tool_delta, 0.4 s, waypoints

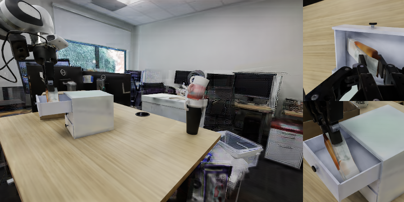R -386 93 565, 28 90 -34, -57 44 70, 23. Camera 277, 1 21 98, 100 -5 0

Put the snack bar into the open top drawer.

R509518477492494502512
